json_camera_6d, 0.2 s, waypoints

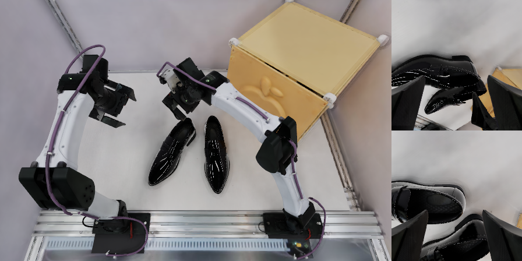R -49 -81 842, -47 10 88, 56 -73 39, 74. L -242 -69 778, 0 11 99, 38 -92 11, 85. Camera 859, -3 -51 -86
{"right": {"position": [-0.049, -0.081, 0.842], "rotation": [-0.681, -0.673, -0.290, 0.560, -0.733, 0.386], "gripper": 0.074}, "left": {"position": [-0.242, -0.069, 0.778], "rotation": [-0.925, -0.378, 0.045, 0.381, -0.919, 0.106], "gripper": 0.085}}

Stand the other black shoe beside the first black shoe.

{"right": {"position": [-0.059, -0.067, 0.855], "rotation": [-0.717, -0.645, -0.263, 0.517, -0.746, 0.421], "gripper": 0.075}, "left": {"position": [-0.250, -0.066, 0.779], "rotation": [-0.917, -0.399, 0.022, 0.399, -0.912, 0.096], "gripper": 0.086}}
